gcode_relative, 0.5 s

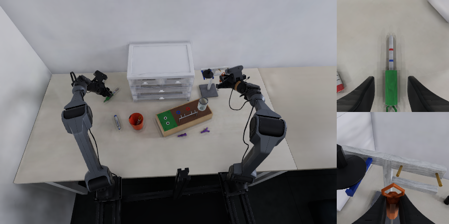R 493 -301 203, 82 30 -49, 34 -94 1, 13. L 529 348 65, 40 -30 -87, -61 -79 -1, 36. Camera -159 30 990, 50 -3 -87, -5 -100 1

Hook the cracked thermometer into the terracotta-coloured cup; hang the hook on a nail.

T1 G91 G1 X11.6 Y0.3 Z-5.0 A0.0 B0.0 C0.0 S7.3
T2 G91 G1 X0.0 Y0.0 Z0.0 A0.0 B0.0 C0.0 S36.7
